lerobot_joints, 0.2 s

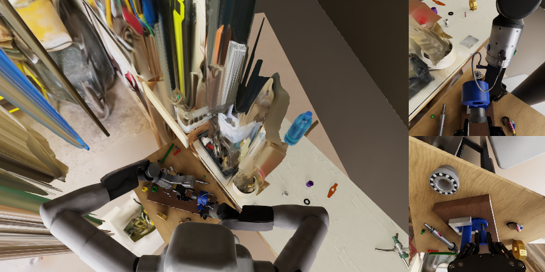R joints 57 40 -98 -122 -97 -46 35, 270 24 3, 23 43 -87, -89 45 -1, 13. L joints -92 61 115 -112 -45 12 -47, 313 80 101, -12 -62 -78, -98 20 0, 35. Camera 37 12 1202, 47 2 -88, 5 -100 1
{"right_j1.pos": 56.8, "right_j2.pos": 39.8, "right_j3.pos": -97.5, "right_j4.pos": -121.8, "right_j5.pos": -96.7, "right_j6.pos": -46.2, "right_j7.pos": 35.4, "right_grip.pos": 19, "left_j1.pos": -91.6, "left_j2.pos": 60.8, "left_j3.pos": 115.4, "left_j4.pos": -111.5, "left_j5.pos": -44.8, "left_j6.pos": 12.4, "left_j7.pos": -46.6, "left_grip.pos": 49}

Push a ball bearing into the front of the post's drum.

{"right_j1.pos": 56.5, "right_j2.pos": 39.6, "right_j3.pos": -98.0, "right_j4.pos": -121.2, "right_j5.pos": -97.5, "right_j6.pos": -45.7, "right_j7.pos": 35.2, "right_grip.pos": 0, "left_j1.pos": -91.6, "left_j2.pos": 60.8, "left_j3.pos": 115.4, "left_j4.pos": -111.5, "left_j5.pos": -44.8, "left_j6.pos": 12.4, "left_j7.pos": -46.6, "left_grip.pos": 0}
